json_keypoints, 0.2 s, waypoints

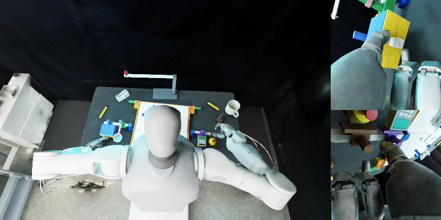R 288 -352 119, 10 38 -92, -90 43 8, 36, tips -49 -74 200, -45 -120 200, -24 -78 97, -3 -79 92, 16 -86 81. L 244 409 57, 55 -81 -20, 14 33 -93, 37, tips -47 75 195, -46 121 196, -24 80 99, -4 81 93, 14 86 82. Camera -173 -13 1281, 47 1 -88, 2 -100 1
{"right": {"points": [276.0, -397.7, 228.8, 313.4, -363.6, 116.5, 263.3, -339.9, 120.8], "thumb": [-48.9, -74.3, 199.7], "index": [-45.3, -119.6, 200.1], "middle": [-24.4, -78.2, 97.2], "ring": [-3.2, -79.0, 91.8], "little": [15.8, -85.6, 81.4]}, "left": {"points": [177.6, 506.3, 80.8, 248.2, 418.8, 30.1, 240.0, 400.0, 83.4], "thumb": [-47.4, 75.2, 195.4], "index": [-45.5, 121.5, 195.7], "middle": [-23.9, 80.0, 98.7], "ring": [-4.3, 80.9, 92.9], "little": [14.5, 86.0, 82.5]}}

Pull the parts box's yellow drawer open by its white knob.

{"right": {"points": [276.0, -397.8, 229.0, 314.7, -364.2, 116.6, 262.3, -339.4, 121.1], "thumb": [-48.5, -75.2, 199.5], "index": [-45.0, -118.6, 199.9]}, "left": {"points": [181.7, 503.2, 80.5, 249.7, 409.6, 47.1, 246.8, 402.9, 65.7], "thumb": [-42.1, 85.4, 191.7], "index": [-41.3, 108.9, 191.5]}}
